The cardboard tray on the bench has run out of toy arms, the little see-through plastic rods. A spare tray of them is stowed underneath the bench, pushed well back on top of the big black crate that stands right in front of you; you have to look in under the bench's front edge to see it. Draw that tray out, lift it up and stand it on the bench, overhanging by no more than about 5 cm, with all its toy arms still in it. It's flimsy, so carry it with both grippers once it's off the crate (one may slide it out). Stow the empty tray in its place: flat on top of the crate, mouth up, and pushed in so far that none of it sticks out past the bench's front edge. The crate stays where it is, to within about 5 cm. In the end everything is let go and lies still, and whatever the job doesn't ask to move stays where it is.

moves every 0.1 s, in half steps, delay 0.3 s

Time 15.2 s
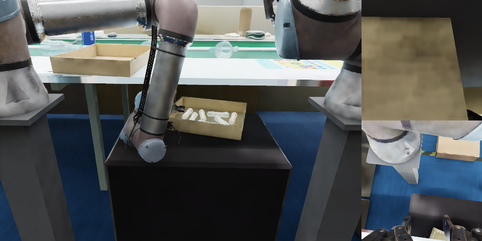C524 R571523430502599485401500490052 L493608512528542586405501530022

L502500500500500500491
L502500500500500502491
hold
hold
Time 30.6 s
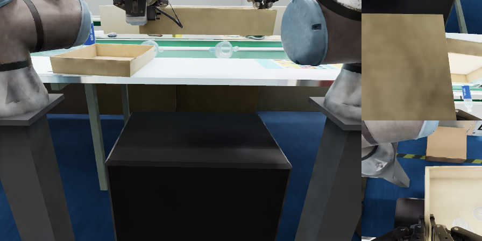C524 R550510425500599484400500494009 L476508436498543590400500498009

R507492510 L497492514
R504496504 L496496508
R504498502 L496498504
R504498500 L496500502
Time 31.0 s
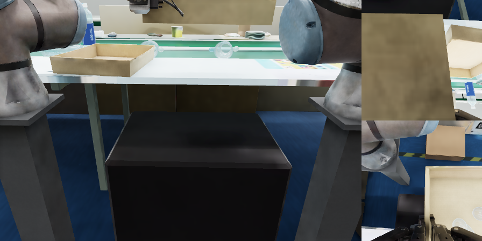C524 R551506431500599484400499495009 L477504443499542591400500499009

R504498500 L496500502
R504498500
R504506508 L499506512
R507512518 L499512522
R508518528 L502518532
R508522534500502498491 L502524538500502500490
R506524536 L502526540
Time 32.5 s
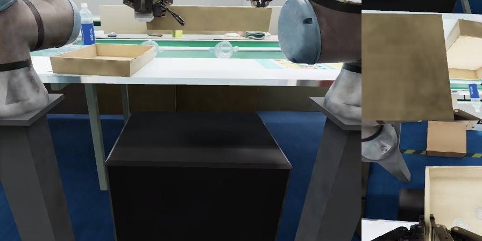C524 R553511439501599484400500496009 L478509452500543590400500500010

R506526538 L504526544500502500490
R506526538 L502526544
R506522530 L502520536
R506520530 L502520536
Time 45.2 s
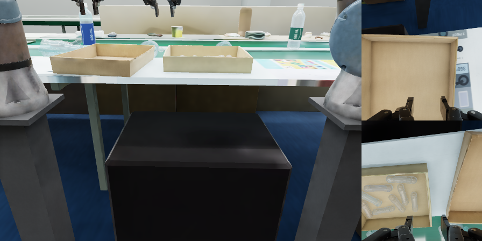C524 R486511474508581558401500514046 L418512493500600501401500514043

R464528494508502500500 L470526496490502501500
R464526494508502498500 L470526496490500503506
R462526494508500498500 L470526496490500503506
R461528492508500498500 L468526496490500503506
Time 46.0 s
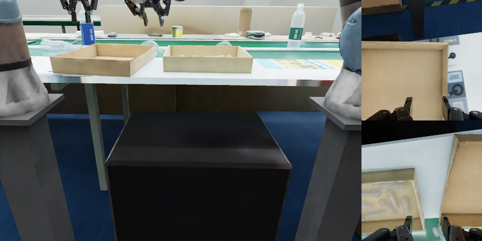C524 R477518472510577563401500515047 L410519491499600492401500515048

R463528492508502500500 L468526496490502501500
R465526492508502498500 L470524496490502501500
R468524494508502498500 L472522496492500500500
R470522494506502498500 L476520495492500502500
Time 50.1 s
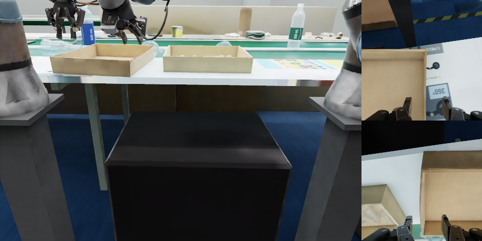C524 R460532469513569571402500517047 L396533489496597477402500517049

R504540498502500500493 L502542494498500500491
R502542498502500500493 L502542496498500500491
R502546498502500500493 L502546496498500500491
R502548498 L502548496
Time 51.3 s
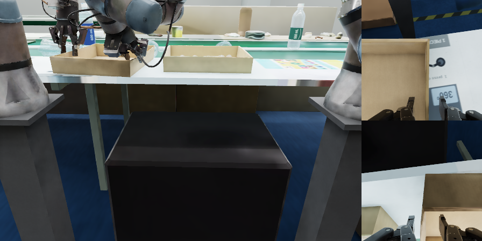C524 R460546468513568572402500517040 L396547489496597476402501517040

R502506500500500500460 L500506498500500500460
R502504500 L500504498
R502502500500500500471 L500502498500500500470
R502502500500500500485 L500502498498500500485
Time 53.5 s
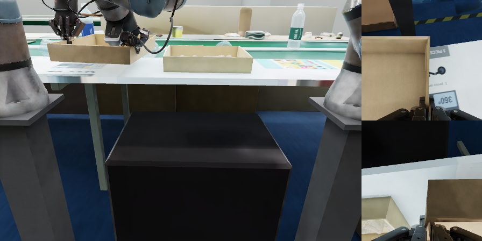C524 R463537464513569572402500517007 L399538484496597476402500517007

R534464462 L534466460
R532468464 L532470462
R530470466 L530472464
R530472468 L530474466
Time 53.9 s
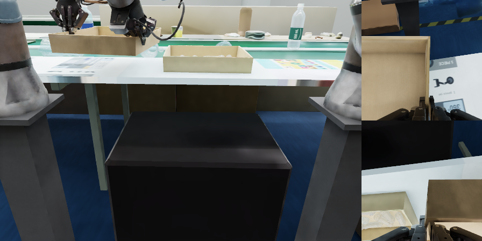C524 R469530457513569572402500517006 L404531478496597476402500517007

R528472468 L528474466
R528472468 L528474466
R528472468 L528474466
R530472468 L528474466
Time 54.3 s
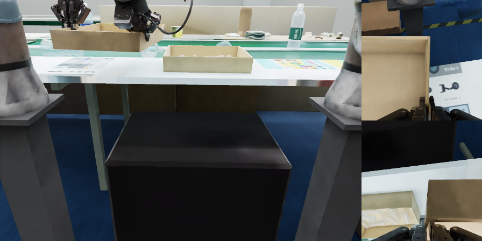C524 R473526453513569572402500517006 L408527474496597476402500517007

R530472468 L530474466
R530472468 L530474466
R528472470 L528474466
R528472470 L528474466
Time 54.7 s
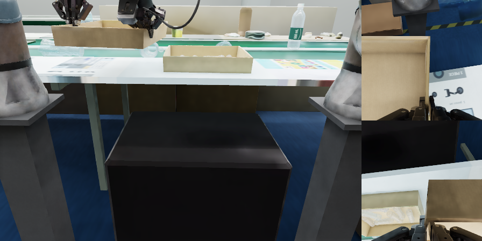C524 R476523450513569572402500517006 L411524470496597476402500517007

R528472470 L528474466
R528472468 L528474466
R530472468 L530474466
R530472468 L530474464
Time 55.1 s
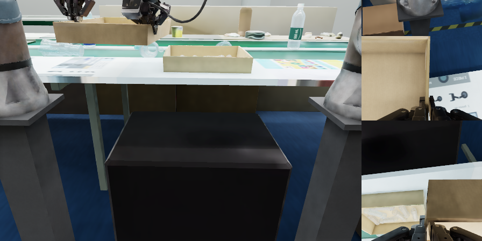C524 R480520446513569572402500517006 L415521466496597476402500517007

R530472468 L530474464
R528472468 L528474466
R528472468 L528474466
R528472468 L528474466
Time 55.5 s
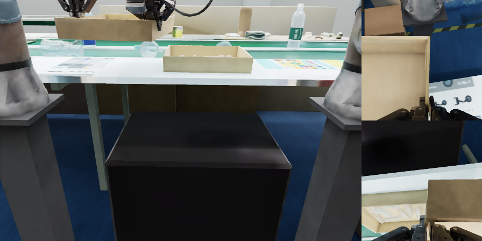C524 R483517442513569572402500517006 L418519462496597476402500517007

R528474470 L528474466
R528474470 L526476468
R526476472500498500493 L526476470
R525478475 L524478473
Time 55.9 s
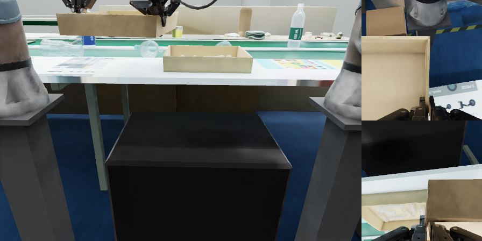C524 R486514438513569572402500517006 L422516459496597476402500517007

R523480477 L521480475
R521482479 L519482477
R519482481 L517484479
R515486485 L513486483
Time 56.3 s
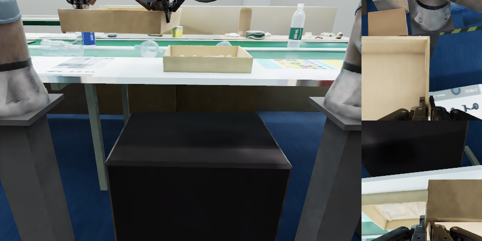C524 R490512435512569572401500517006 L425513455496597476402500517007

R513486487 L513488485
R511488487 L511488487
R511488487 L511488487
R511488489 L509488487
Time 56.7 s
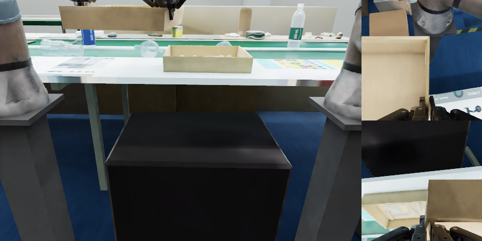C524 R492510433512569572401500516006 L427511453496597476402500517007

R511488489 L509488489
R510490491 L509488489
R510490491 L510490491
R508492492 L508490492
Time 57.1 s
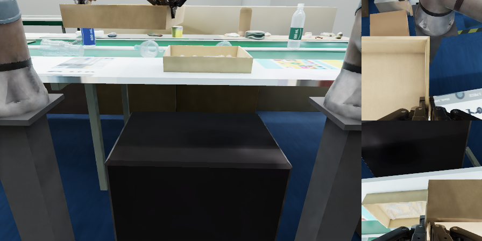C524 R493509431512569572401500516006 L428510451496597476402500517007

R508492494 L508492492
R508492494 L506492492
R508492494 L506492494
R506494494 L506492494
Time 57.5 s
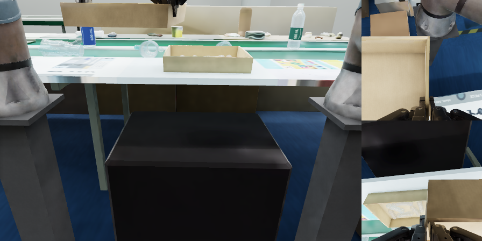C524 R494508430512569572401500516006 L429509450496597476402500517007

R506494494 L506492494
R506494494 L506492494
R506494494 L506492494
R508494494 L506492494
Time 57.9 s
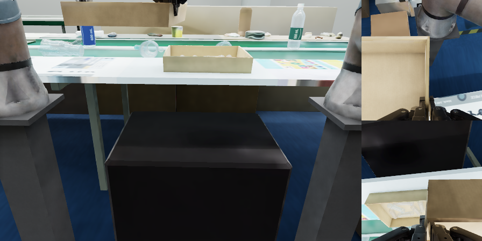C524 R494508430512569572401500516006 L430509449496597476402500517007

R508494494 L506492494
R508492496 L506492494
R506494496 L506492496
R504494496 L504494496
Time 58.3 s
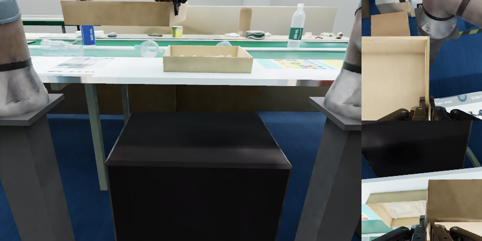C524 R495507429512569572401500516006 L430508449496597476402500517007

R504496498 L504494498
R502496498 L502496498
L502496500
hold
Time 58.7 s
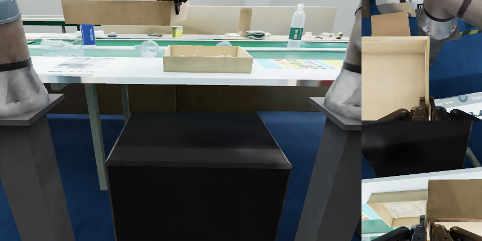C524 R496507428512569572401500516006 L431508448496597476402500517007

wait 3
R507502490 L507502490
R513506481 L513508481
R518510473 L518512471
R522514467 L522516465
R524514463 L524518463
R526514462 L524518461
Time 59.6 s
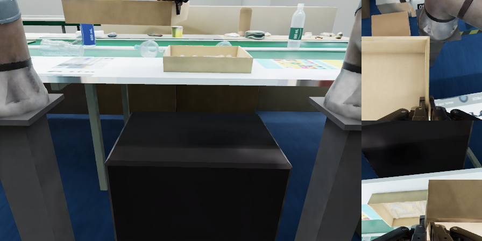C524 R496507427512569572401500516006 L431508447496597476402500517007

R526516460 L526518460
R524514465 L524518463
R524514465 L524518463
R524514463 L524518461
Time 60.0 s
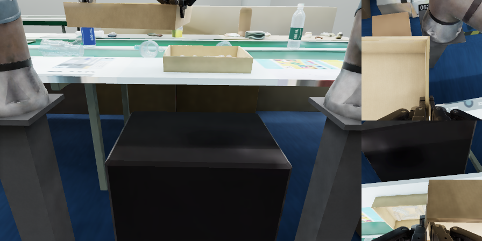C524 R499509423512569572401500516006 L434510443496597476402500517007

R524514463 L524518461
R524514463 L524518461500498500493
R526516460 L524518461
R526516460 L526518458
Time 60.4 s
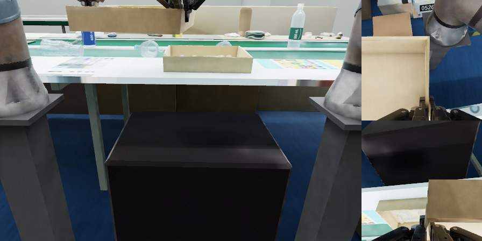C524 R502511419512569572401500516006 L437512439496597476402500517007

R526516460 L526520458
R524514465 L524518463
R524514465 L524518463
R524514465 L524518463
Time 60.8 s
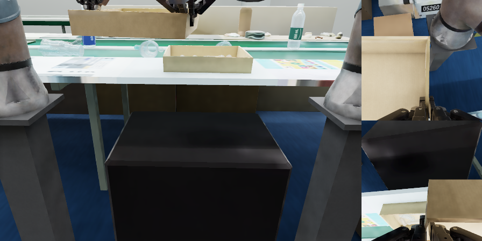C524 R505513414512569572401500516006 L440514434496597476401500517007

R524514463 L524518461
R524514463 L524518461
R524514461 L524518461
R526516460 L524518459
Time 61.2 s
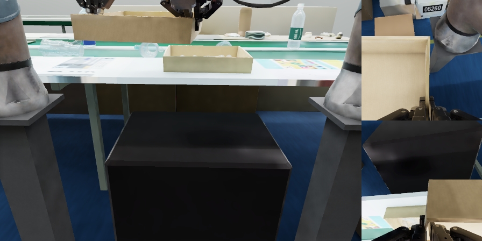C524 R508515410512569572401500516006 L443516429496597476401500517007

R526516460 L526518458
R524514463 L524518463
R524514463 L524518463
R524514463 L524518463
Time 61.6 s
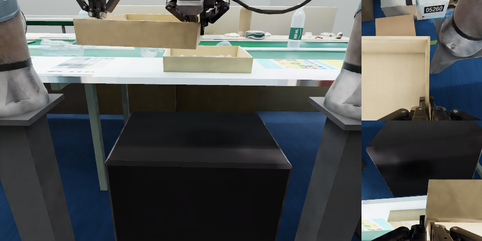C524 R510517405512568572401500516006 L445518425496597476401500516007

R524516463 L524518461
R524516463 L524518461
R524516463 L524518461
R526516460 L526518460
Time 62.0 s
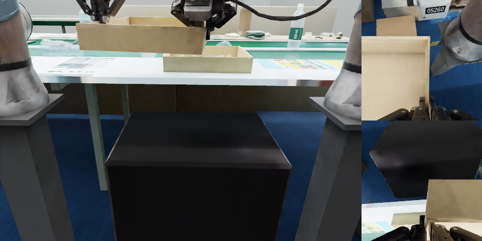C524 R513519400512568572401500516006 L448520420496597476401500517007

R526516460 L526518460
R524514463 L524518463
R524516463 L524518463
R524516463 L524518463
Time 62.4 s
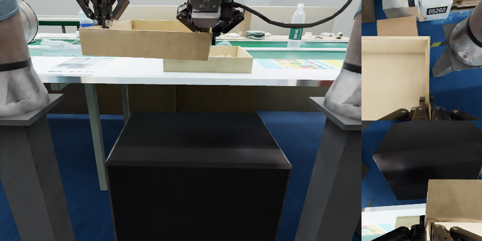C524 R516521396512568572401500516006 L451522416496597476401500516007

R524516463 L524520461
R524518463 L524520461
R524518463 L524520461
R524518463 L524520461
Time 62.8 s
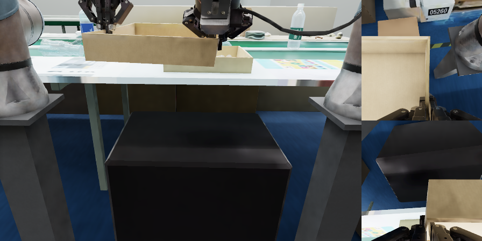C524 R519523391512568572401500516006 L454524411496597476401500516007

R524518463 L526520460
R524518465 L524520463
R522522467 L522524465
R520526469 L522528467
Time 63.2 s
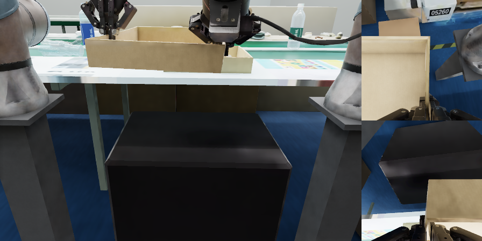C524 R522525387512568572401500516006 L457526406496597476401500516007

R520530469 L520530469
R518532469 L520534469
R518532469 L520534469
R518534471 L520536469
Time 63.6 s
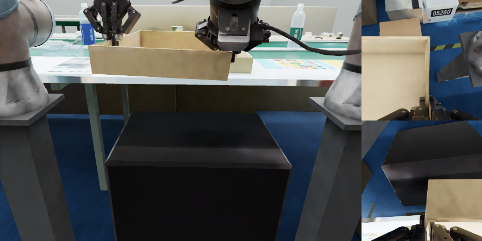C524 R525528383512568572401500516006 L459529402496597476401500516007

R518534471 L520536469
R516530473 L518532473
R513534477 L515534477
R511538481 L513538481
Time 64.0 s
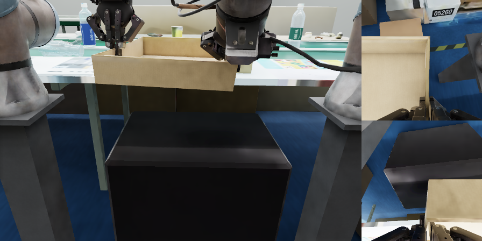C524 R527532379512568572401500516006 L462533399496597476401500516007

R509542485 L511542483
R507544488 L509546485
R507546488 L509546487
R507546488 L509548487
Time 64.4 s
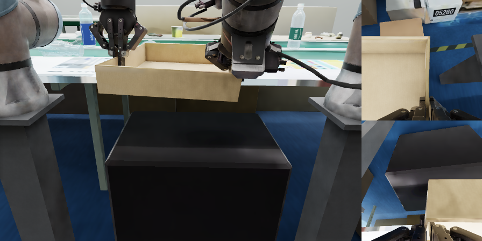C524 R529536376512568572401500516006 L463537396496597476401500516007

R507546488 L509548487
R505542490 L507544488
R504542492 L506544492
R502544496 L504544494
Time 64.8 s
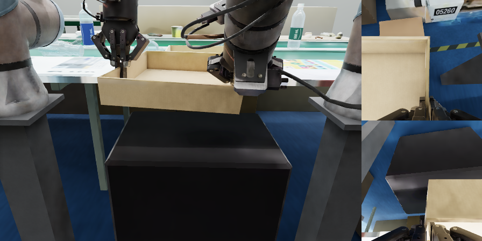C524 R530542375512568572401500516007 L464543394496597476401500516007

R500546498 L504546496
R500548498 L502548498
R500548498 L502548498
R500548498 L502548498
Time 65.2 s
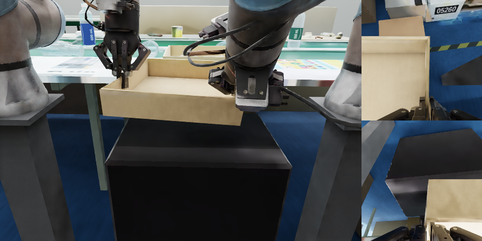C524 R530547374512568572401500516007 L465548393496597476401500516007

R500548498 L502548498
R500544500 L502546498
R500544500 L502546500
R498546500 L502546500
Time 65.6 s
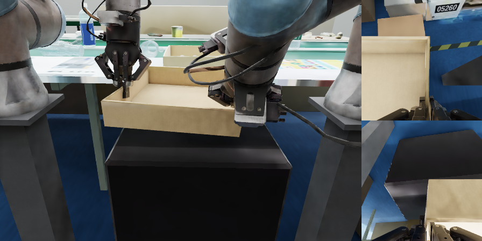C524 R530553374512568572401500516007 L465554393496597476401500516007

R498546500 L502548500
R498548502 L502548500
R498548502 L502548502
R498548502 L502548502
